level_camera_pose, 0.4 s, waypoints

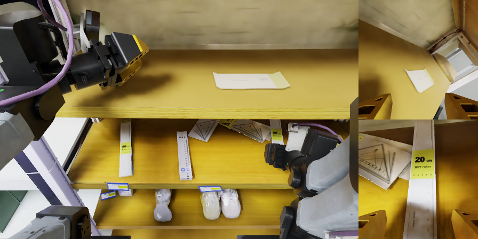R 311 493 428, 11 50 86, 99 2 -14, 58. L -83 176 402, 80 1 60, 39 -77 -50, 45. Camera 526, -1 65 76, 100 1 0
R578623357511550586599502486058 L479544351580501560539423450045

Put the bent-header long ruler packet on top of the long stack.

R579621359516548586598501482058
